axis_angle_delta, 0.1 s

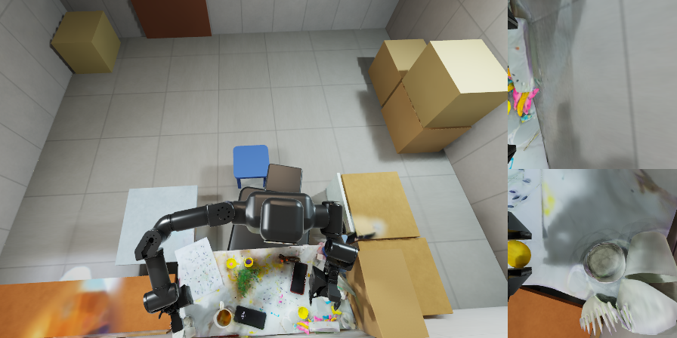R 378 -464 65, 10 5 -99, 42 -91 0, 27. L 363 231 209, 82 -11 -57, -14 -99 0, 105. Camera 279 -93 1494, -44 -2 -90, -5 100 0

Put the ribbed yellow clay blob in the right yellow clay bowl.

right position: -1.6 1.8 0.0; rotation: -0.01 -0.95 0.30 0.2; gripper: 2.0
